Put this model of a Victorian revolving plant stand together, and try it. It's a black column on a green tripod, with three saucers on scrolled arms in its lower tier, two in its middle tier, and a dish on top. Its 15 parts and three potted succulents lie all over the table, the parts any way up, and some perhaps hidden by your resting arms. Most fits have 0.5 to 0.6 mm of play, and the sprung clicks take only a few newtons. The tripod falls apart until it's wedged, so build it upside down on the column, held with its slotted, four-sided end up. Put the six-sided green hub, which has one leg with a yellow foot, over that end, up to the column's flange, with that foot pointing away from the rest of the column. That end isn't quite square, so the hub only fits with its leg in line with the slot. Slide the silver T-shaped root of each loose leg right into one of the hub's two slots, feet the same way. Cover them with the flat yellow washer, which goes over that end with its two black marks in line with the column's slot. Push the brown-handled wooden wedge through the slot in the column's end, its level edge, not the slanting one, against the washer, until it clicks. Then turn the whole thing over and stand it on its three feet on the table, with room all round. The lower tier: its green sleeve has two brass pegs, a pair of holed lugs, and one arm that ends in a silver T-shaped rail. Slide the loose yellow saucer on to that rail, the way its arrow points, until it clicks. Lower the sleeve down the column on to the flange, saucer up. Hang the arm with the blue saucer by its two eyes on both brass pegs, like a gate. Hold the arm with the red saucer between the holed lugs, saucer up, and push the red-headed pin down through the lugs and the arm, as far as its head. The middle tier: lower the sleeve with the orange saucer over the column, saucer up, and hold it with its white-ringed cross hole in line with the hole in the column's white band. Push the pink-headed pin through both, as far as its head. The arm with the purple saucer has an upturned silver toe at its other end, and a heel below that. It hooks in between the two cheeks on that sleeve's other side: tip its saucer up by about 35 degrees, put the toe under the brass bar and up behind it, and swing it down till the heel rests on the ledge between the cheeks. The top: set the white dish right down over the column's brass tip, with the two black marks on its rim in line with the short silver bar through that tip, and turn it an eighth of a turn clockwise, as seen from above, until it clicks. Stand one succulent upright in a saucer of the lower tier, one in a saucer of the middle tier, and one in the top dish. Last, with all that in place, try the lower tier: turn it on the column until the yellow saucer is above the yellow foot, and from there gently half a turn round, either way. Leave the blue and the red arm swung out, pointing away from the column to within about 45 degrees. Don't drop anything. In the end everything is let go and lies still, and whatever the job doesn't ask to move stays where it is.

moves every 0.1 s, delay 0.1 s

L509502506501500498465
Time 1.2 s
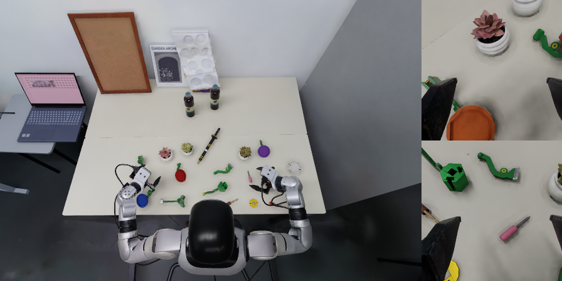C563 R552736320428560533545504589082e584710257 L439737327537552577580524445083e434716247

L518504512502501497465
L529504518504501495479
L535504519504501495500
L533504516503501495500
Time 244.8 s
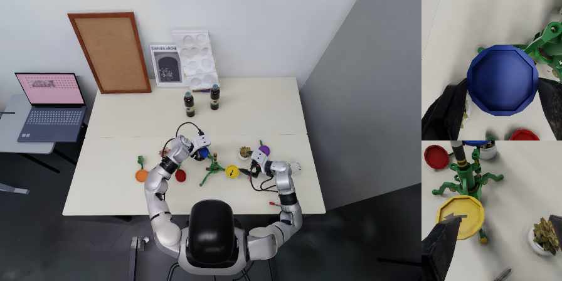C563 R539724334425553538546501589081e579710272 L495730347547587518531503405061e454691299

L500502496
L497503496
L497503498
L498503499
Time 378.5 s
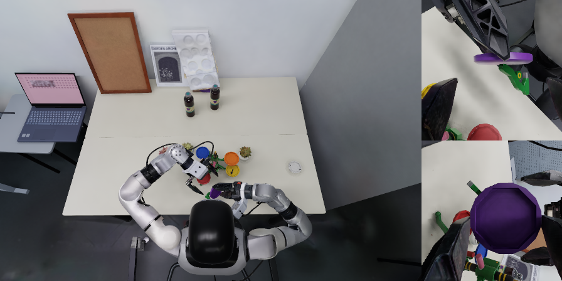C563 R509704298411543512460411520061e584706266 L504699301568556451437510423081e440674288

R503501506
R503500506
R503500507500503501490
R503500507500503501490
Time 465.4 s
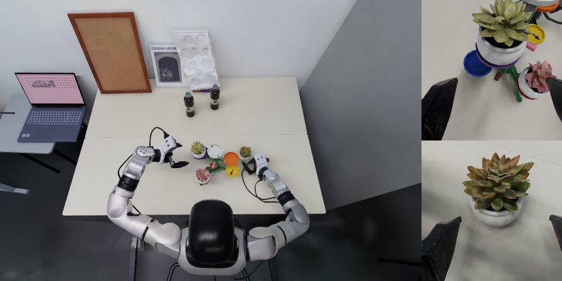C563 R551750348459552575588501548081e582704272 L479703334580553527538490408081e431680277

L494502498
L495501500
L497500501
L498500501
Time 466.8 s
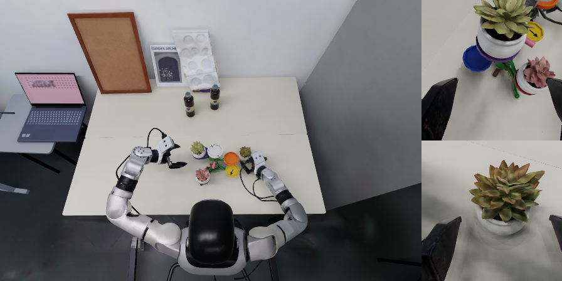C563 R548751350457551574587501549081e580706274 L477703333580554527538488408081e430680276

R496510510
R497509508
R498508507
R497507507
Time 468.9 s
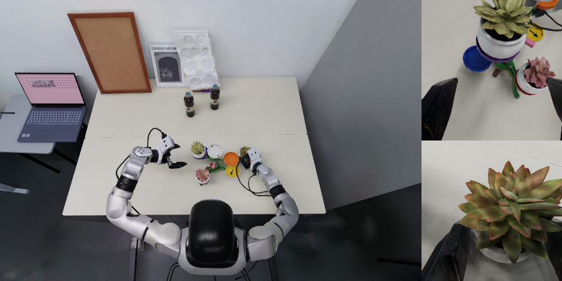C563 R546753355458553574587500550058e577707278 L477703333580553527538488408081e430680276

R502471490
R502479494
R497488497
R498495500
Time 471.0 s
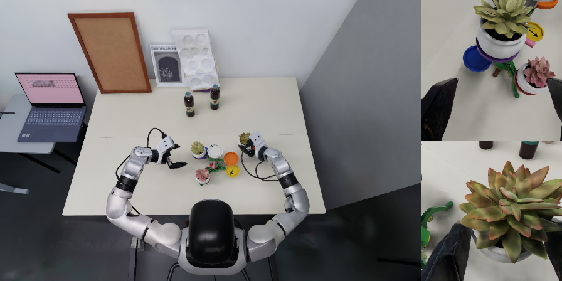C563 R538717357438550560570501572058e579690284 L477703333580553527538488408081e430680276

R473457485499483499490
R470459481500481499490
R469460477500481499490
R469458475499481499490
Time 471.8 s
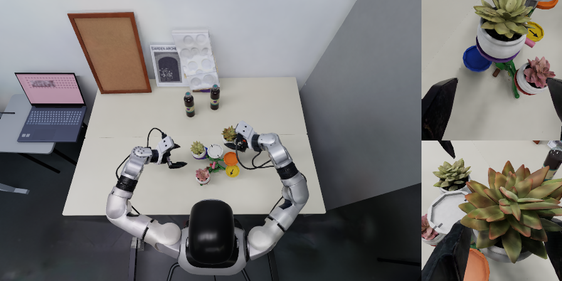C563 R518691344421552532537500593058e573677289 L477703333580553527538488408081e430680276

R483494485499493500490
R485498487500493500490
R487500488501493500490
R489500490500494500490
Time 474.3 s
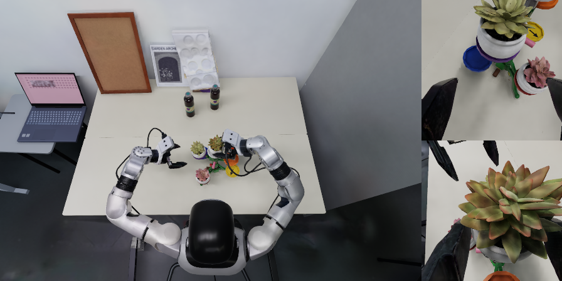C563 R507691336416552518521500598058e571678292 L477703333580554527538488408081e430680276

R497506501
R497507501
R498508501
R499508501
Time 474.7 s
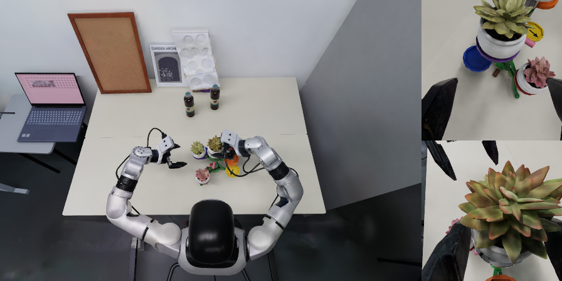C563 R506693336416552518521500598058e570679292 L477703333580554527538488408081e430680276

R500507500
R500506500
R500506500
R500505501
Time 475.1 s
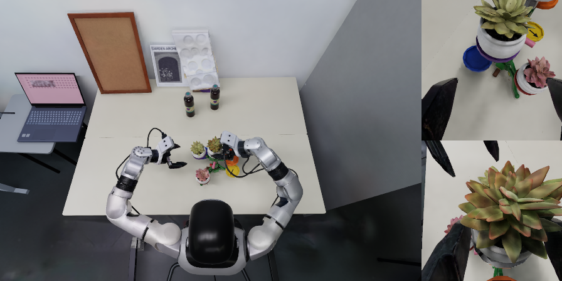C563 R506695336416552517521500598058e570680292 L477703333580554527538488408081e430680276

R500504500
R500503500
R500502500
hold
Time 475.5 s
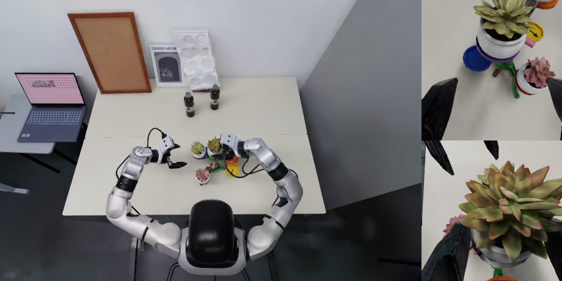C563 R506696336416552518521500598058e571681292 L477703333580554527538488408081e430680276

hold
hold
hold
hold
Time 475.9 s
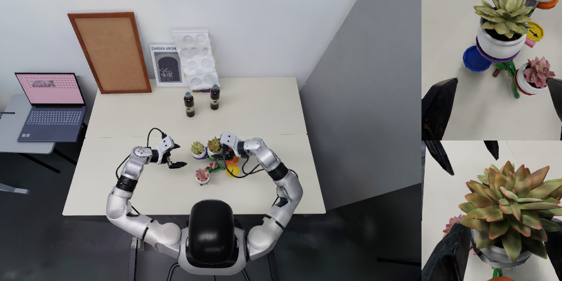C563 R506696336416552518520500598058e571681292 L477703333580554527538488408081e430680276

hold
R501501500500500500525
R501501500500500500525
R500501500500500500520
hold
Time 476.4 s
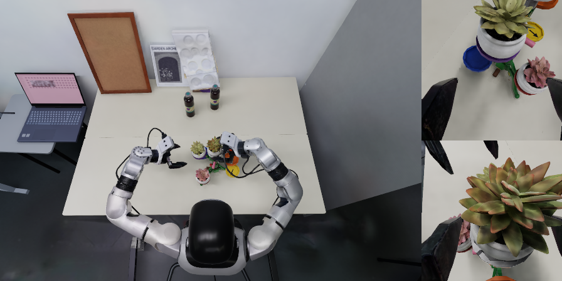C563 R506696336416552518521500598081e571681292 L477703333580554527538488408081e430680276

hold
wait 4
R510494498
R521487496
R526488494504498499500
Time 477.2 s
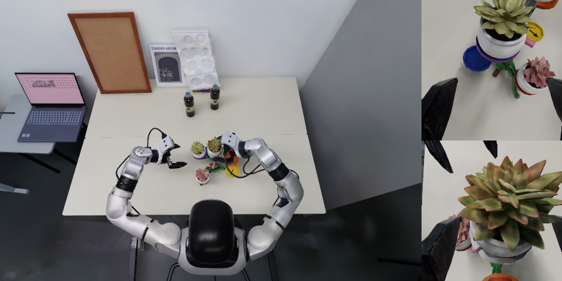C563 R508695336417552518521500598081e572680291 L477703333580554527538488408081e430680276

R523490493508495499500
R520497495514492498460
R518502496517489497460
R515505496520488497460
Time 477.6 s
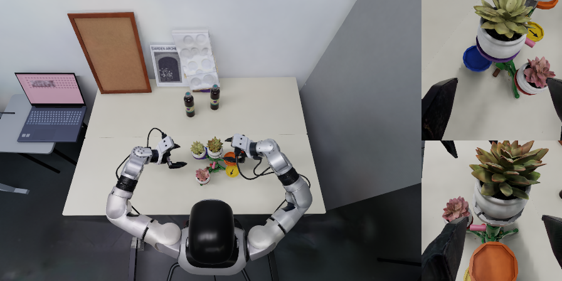C563 R517694334417553519516490598058e577680286 L477703333580554527538488408081e430680276

R512504496521487497460
R510505495521487496469
R510504494521487496485
R510505493522488496500
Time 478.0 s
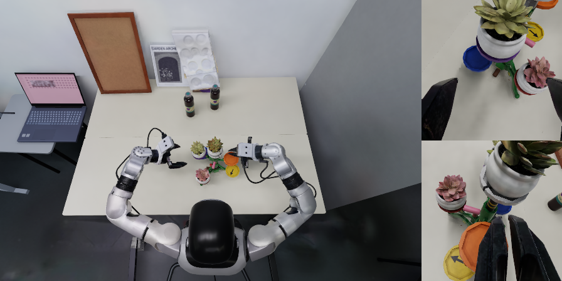C563 R523697333417553519499465594001e581683281 L477703333580554527538488408081e430680276

R509505491521488496500
R509505490522488496505
R509505490522488497505
R508505488522488496505
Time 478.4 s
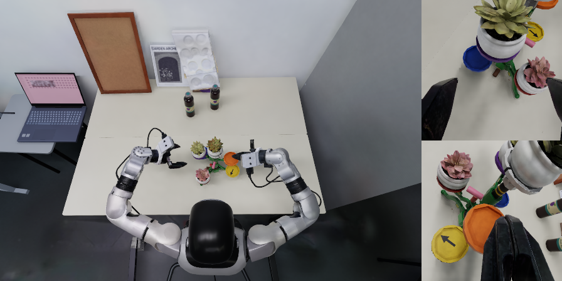C563 R526700330418553520486446583001e584685277 L477703333580554527538488408081e430680276

R508505487521488496505
R508507486521488496500
R506509486521488496500
R506511486521489495500
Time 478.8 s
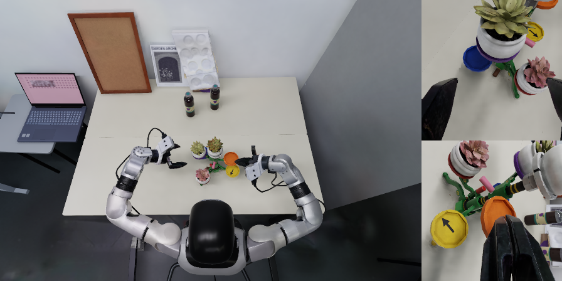C563 R529704325418553521470428562001e586687272 L477703333580554527538488408081e430680276

R505512486521489495500
R503516485520489495500e504509489
R501519485520489494500e503511490
R497523487521489494500
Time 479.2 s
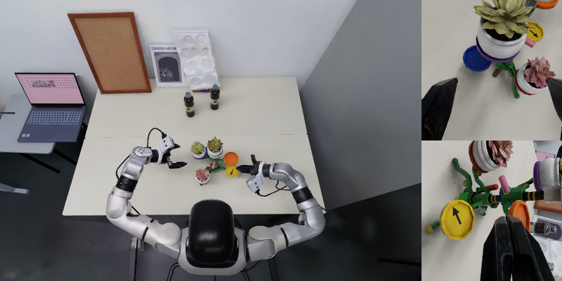C563 R530711320419554523458419540001e587689268 L477703333580554527538488408081e430680276

R494527489522490493500
R490532489521491493500
R488535489521492492500
R491522494515495494500
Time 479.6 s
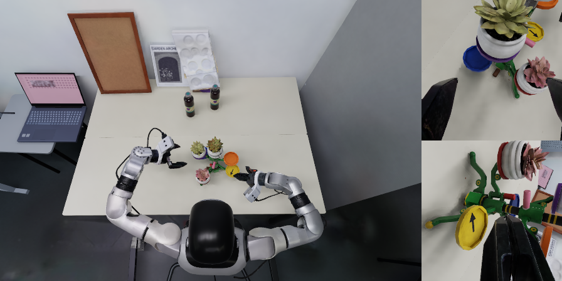C563 R527720316420554526448416517001e588694266 L477703333580554527538488408081e430680276

R491521499515497495500
R490521501515497496500
R491519499511498497500
R492515504510499497500
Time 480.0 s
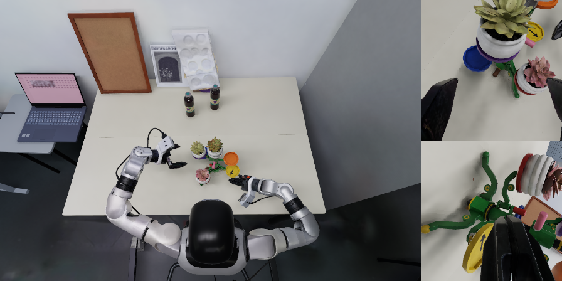C563 R524728315422554531443418499001e587700264 L477703333580554527538488408081e430680276

R492512506508500498500
R491512505507500498500
R493511503503500498500
R492508502
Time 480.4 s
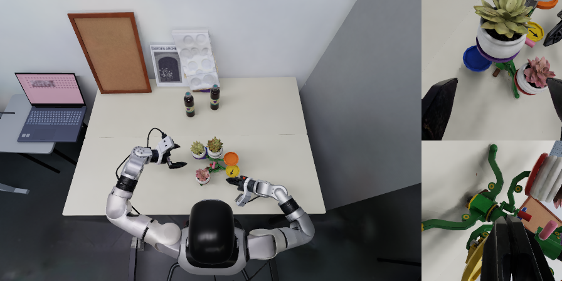C563 R521732317424554537439421490001e585705265 L477703333580554527538488408081e430680276

R492507502
R494507502
R494507502
R494507502
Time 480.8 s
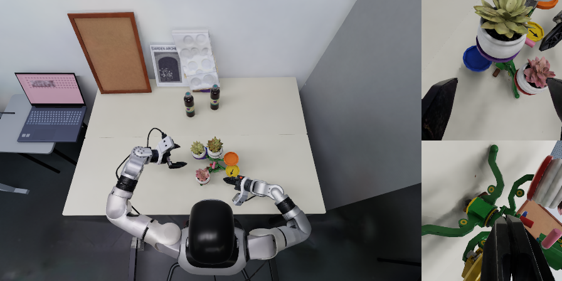C563 R518734318424554536440421489001e583707266 L477703333580554527538488408081e430680276

R495506502
R497504500
R499502499
R499502499
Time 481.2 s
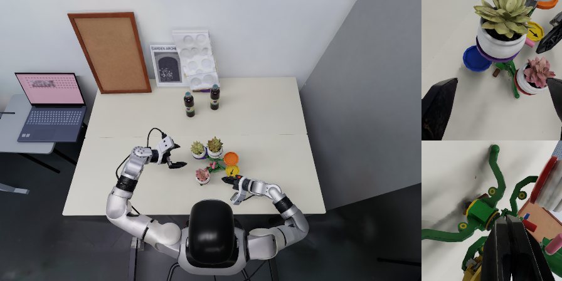C563 R517735319424554536439421490001e582708267 L477703333580554527538488408081e430680276

R499501499
R499501499
hold
hold
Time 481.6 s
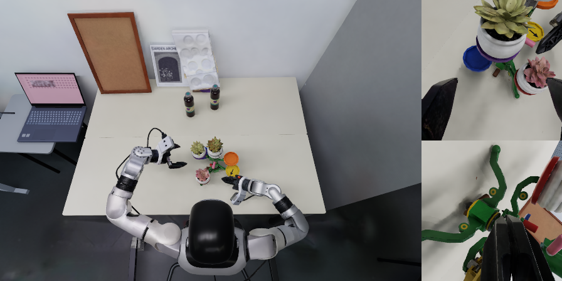C563 R517736319424554536439421490001e582708267 L477703333580554527538488408081e430680276

hold
R501497498
R504494497499500502500
R507494500
R508495504
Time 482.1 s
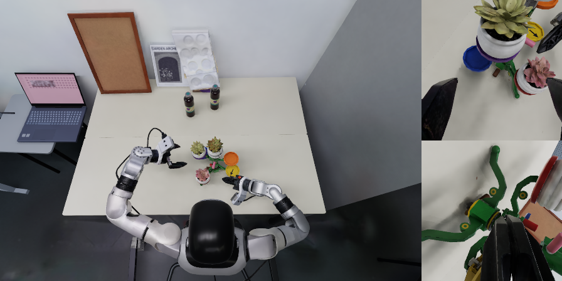C563 R518735319424554536440421491001e583708267 L477703333580554527538488408081e430680276

R509498507
R509498508
R509499507
R507499506
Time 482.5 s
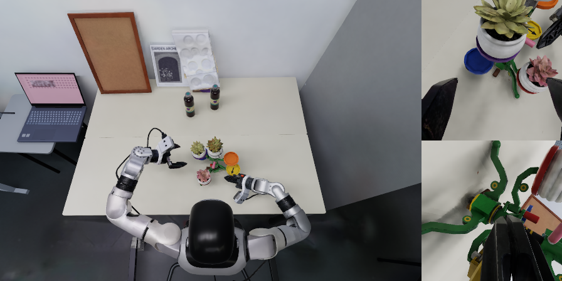C563 R520734320423553535441420491001e583706267 L477703333580554527538488408081e430680276

R507499507
R507499508
R508500508
R506501505
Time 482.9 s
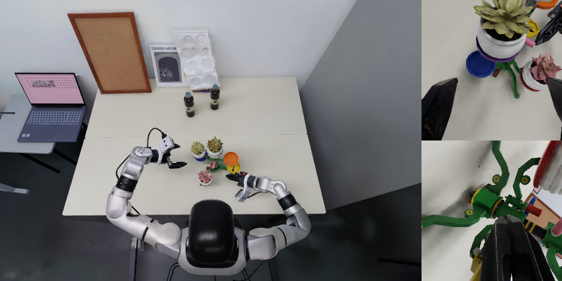C563 R522734323423552536442419491001e583706268 L477703333580554527538488408081e430680276

R504501502
R502500501
R502500501
R502500501
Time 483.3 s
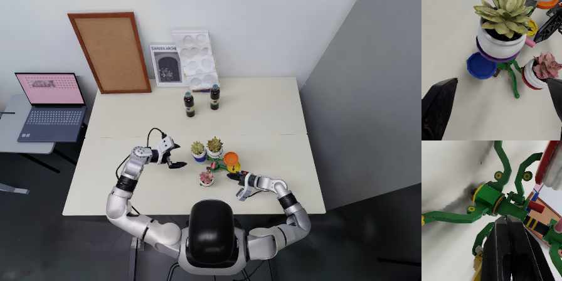C563 R523734323423553535441420492001e583705269 L477703333580554527538488408081e430680276

R502500501
hold
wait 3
R504494493
R509489485501500498500
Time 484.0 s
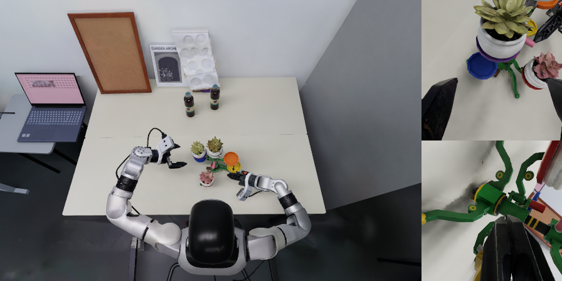C563 R524734323424554536440421491001e584704268 L477703333580554527538488408081e430680276

R511476498500501505500
R510467517499502512500
R511475532497505514500
R513489537495507512500
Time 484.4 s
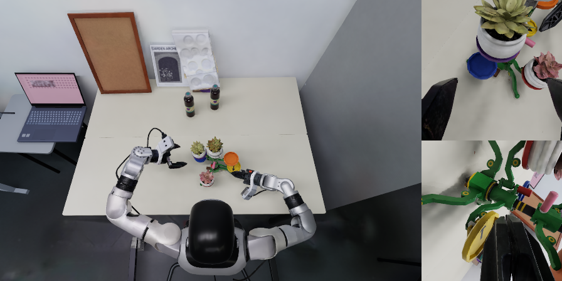C563 R528726325421549538444417491001e585701268 L477703333580554527538488408081e430680276

R511499537494507511500
R512505539497506507500
R511510537499505504500
R509512532500504502500
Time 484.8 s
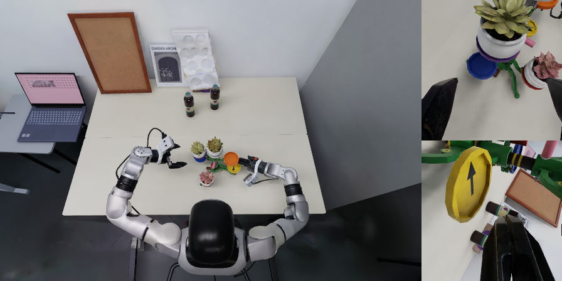C563 R531724339419539543455411496001e580702277 L477703333580554527538488408081e430680276

R505519520498502500500
R500522511
R497523506497499498500
R497515504
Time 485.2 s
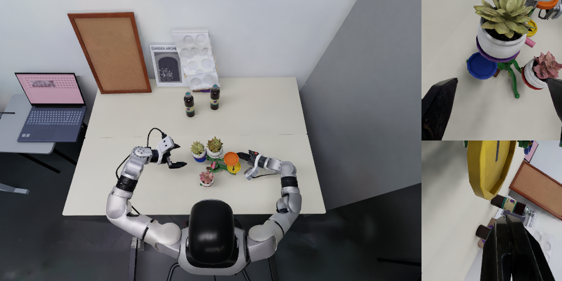C563 R533729346419539545456410498001e575702284 L477703333580554527538488408081e430680276

R496510504
R493507503
R490505504
R491503504
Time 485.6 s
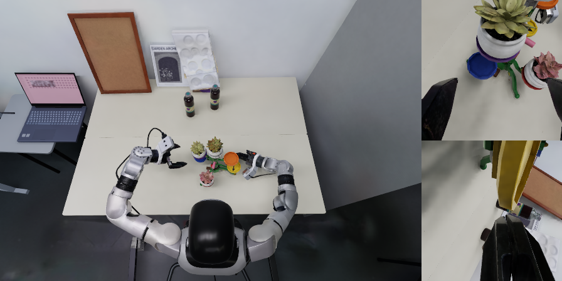C563 R531733348420540544455411500001e572702286 L477703333580554527538488408081e430680276

R492503504
R491503504
R493503503
R495501502
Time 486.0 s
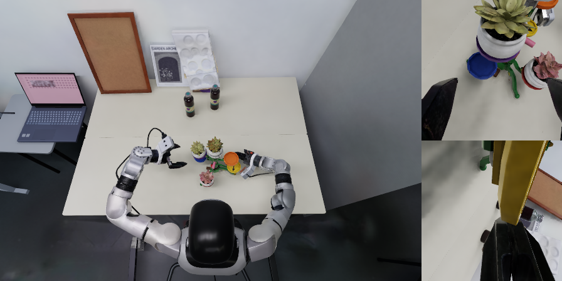C563 R529734349420540544455411500001e571703287 L477703333580554527538488408081e430680276

R497500501
R497499501
R497499500
R497499500
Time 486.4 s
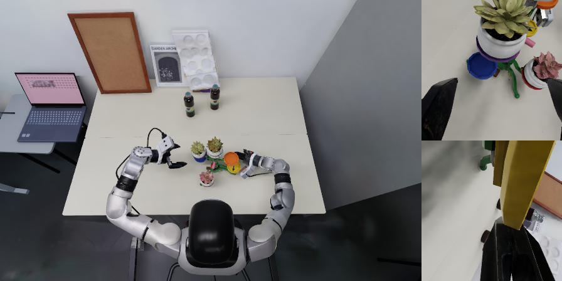C563 R529734349420541544455411500001e571703288 L477703333580554527538488408081e430680276

R498500500
R498499500
hold
hold
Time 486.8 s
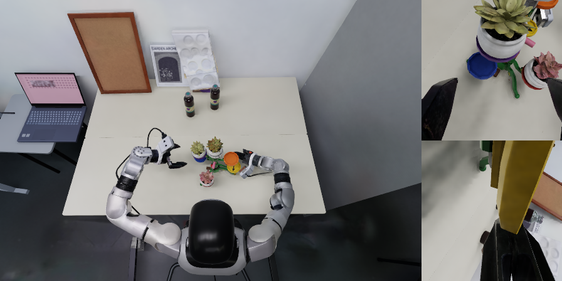C563 R528734349420541544455411499001e571703287 L477703333580554527538488408081e430680276

hold
R500502497
R500504494
R502503491
R505500490
R504498494
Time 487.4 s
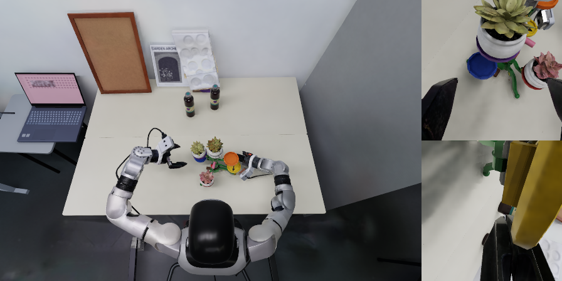C563 R529736346420542543454411500001e572704286 L477703333580554527538488408081e430680276

R502497494502499499500
R502499494503498498500
R502499491503497497500
R503500492502498497500
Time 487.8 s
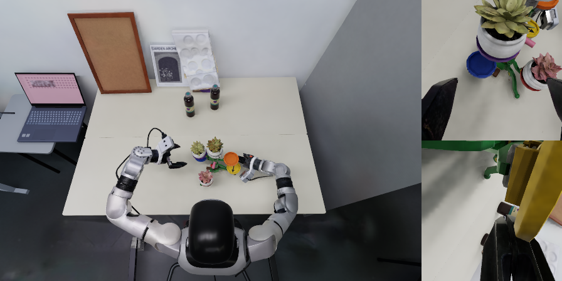C563 R529736344420542542452412496001e574705283 L477703333580554527538488408081e430680276

R503501492502498497500
R503501493502498497500
R502500495
R503501498
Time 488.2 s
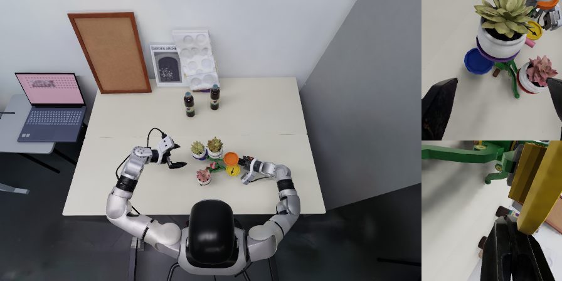C563 R529735341420544540449414493001e576704282 L477703333580554527538488408081e430680276

R503501499
R503501500
R503501500
R503501500
R503501500
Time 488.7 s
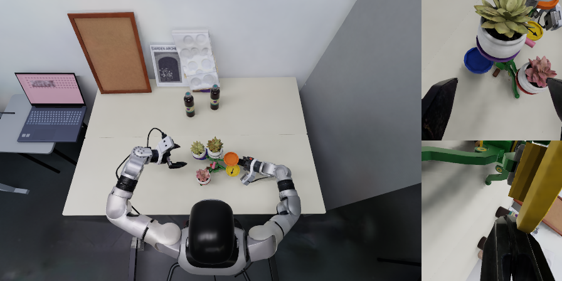C563 R529736341420544541449414493001e576704281 L477703333580554527538488408081e430680276

hold
hold
hold
hold
